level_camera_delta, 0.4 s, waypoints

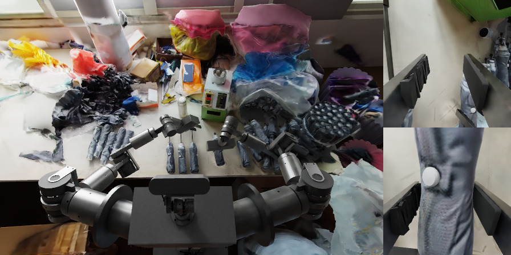R 140 1353 603, -5 98 18, 99 3 13, 50. L 10 1305 739, 61 76 22, 76 -64 9, 36. Camera 1422, -2 87 50, 100 2 0

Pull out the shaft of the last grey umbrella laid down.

R416490507504500497458 L500500500500500500499
